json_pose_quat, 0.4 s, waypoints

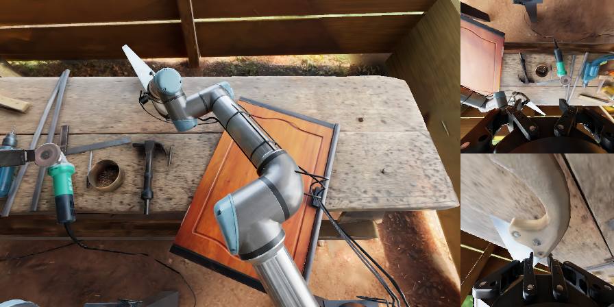R 812 314 84, 48 46 -74, -69 72 0, 35. L 371 419 423, 49 -2 -87, 0 100 -2, 88. Camera 178 -1 814, 44 0 -90, -1 -100 0
{"right": {"position": [0.812, 0.314, 0.084], "rotation": [0.333, -0.349, 0.866, 0.132], "gripper": 0.035}, "left": {"position": [0.371, 0.419, 0.423], "rotation": [0.255, -0.001, 0.967, -0.010], "gripper": 0.088}}

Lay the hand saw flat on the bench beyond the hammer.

{"right": {"position": [0.812, 0.314, 0.064], "rotation": [0.332, -0.351, 0.865, 0.132], "gripper": 0.000}}
